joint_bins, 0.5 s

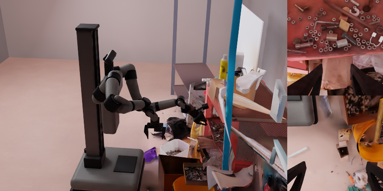R joints -54 74 -74 -142 -8 58 -57, 310 -186 46, 3 -2 -100, 100 0 3, 89. L joints -6 -30 -6 -93 -19 60 12, 635 45 48, 74 6 -67, 6 -100 -1, 41. Camera 473 -2130 1273, -11 90 -43, 99 12 0

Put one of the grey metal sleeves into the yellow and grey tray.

128 128 128 128 128 128 128 253 121 117 140 142 111 120 117 117
